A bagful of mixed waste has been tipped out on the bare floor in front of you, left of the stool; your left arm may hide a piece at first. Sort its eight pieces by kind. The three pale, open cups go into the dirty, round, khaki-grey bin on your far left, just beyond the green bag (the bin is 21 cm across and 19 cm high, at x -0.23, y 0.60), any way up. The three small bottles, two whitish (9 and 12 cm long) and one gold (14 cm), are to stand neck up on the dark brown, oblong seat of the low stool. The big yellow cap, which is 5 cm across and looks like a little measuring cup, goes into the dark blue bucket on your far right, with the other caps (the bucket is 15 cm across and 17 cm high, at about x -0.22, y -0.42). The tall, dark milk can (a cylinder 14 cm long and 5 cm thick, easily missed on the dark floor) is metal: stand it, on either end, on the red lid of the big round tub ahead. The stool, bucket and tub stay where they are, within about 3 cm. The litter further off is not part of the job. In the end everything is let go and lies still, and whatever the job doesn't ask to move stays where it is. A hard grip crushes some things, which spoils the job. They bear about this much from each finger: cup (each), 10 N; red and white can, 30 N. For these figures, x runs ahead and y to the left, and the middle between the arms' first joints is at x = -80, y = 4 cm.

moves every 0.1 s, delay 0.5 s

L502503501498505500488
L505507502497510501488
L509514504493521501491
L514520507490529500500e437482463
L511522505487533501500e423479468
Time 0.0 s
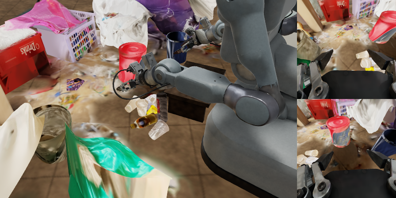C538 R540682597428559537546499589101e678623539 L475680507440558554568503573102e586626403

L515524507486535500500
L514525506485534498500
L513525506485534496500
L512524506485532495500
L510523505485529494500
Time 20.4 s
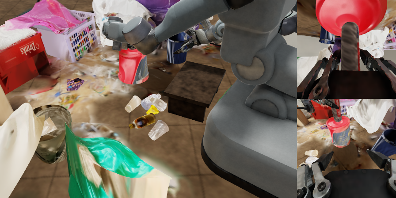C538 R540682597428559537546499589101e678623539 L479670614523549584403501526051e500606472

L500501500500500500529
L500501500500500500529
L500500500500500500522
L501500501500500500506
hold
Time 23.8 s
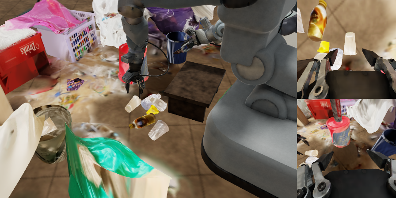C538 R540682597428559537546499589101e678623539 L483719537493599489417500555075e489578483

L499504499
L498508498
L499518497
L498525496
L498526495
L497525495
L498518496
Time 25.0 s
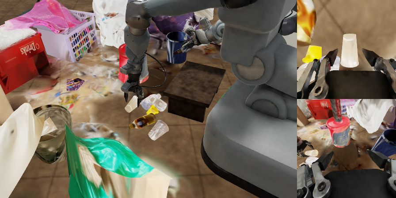C538 R540682597428559537546499589101e678623539 L481734535493599489417500555075e495589486

L501500499500500499494
L501500499500500499494
L499500499500500500494
L499500499500500500494
L500500499500500500494
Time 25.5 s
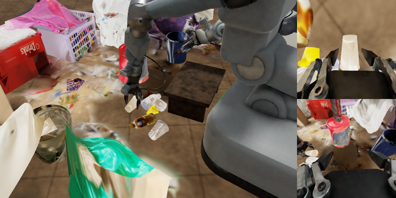C538 R540682597428559537546499589101e678623539 L480735535492599489416500555068e496591486

L500500499500500500494
L500500500500500500494
L500500500500500500494
L500500500500500500494
L500500500500500500495
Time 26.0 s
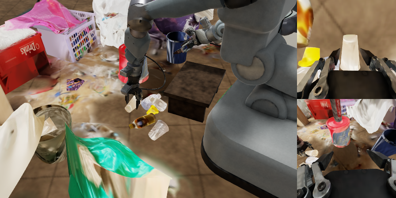C538 R540682597428559537546499589101e678623539 L480735535493599489417500555059e496591486

hold
hold
hold
L500493500
L499487500
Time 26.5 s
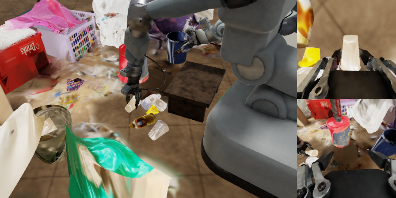C538 R540682597428559537546499589101e678623539 L481736535493599489417500555051e496590486

L497474499501499500500
L497464498502498501500
L494458496502498501500
L496459496503498500500
L496470497503498500500
L498480497502498500500e492478494
L502491500e497486502
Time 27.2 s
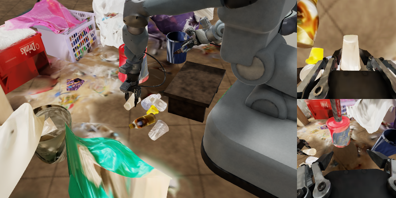C538 R540682597428559537546499589101e678623539 L479729533492599489416499554051e492585483

L499496500
L502500501
L502500501
hold
hold
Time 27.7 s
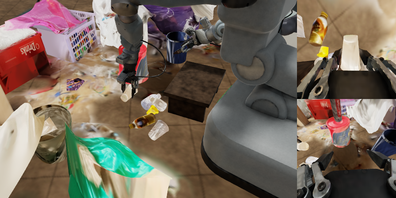C538 R540682597428559537546499589101e678623539 L476714531491599492414496550051e485572475

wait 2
L495493496500497501500
L490486492499493502500
L479470483499486505500
L472459478499482507500e494450499
L465451470498479509500
L460447466498479511500
L459451463498479511500
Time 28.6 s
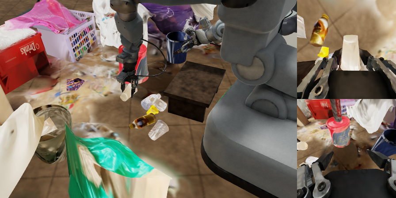C538 R540682597428559537546499589101e678623539 L474711528490599491412495546051e484566475

L459456462499478511500e505453495
L455470458500478511500e502470490
L450481456500478512500
L449493451500477512500
L448498453501478512500
